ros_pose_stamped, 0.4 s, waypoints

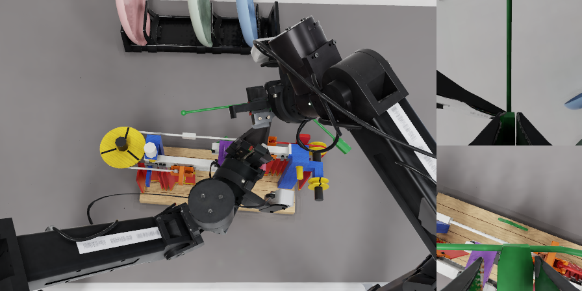R 322 -89 291, 39 29 -87, 29 -94 -18, 32. L 303 -93 277, 87 -48 3, 16 22 -96, 6. Camera -5 9 853, 42 -4 -91, 0 -100 4
right_pose: {position: {x: 0.3223, y: -0.0891, z: 0.2908}, orientation: {x: -0.960, y: -0.124, z: -0.220, w: 0.121}}
right_gripper: {position: 0.0320}
left_pose: {position: {x: 0.3027, y: -0.0934, z: 0.2765}, orientation: {x: -0.269, y: 0.642, z: -0.563, w: 0.445}}
left_gripper: {position: 0.0065}

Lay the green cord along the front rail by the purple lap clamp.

right_pose: {position: {x: 0.3112, y: -0.0984, z: 0.3177}, orientation: {x: -0.960, y: -0.124, z: -0.222, w: 0.119}}
right_gripper: {position: 0.0319}
left_pose: {position: {x: 0.3036, y: -0.0917, z: 0.2773}, orientation: {x: -0.269, y: 0.642, z: -0.563, w: 0.445}}
left_gripper: {position: 0.0000}
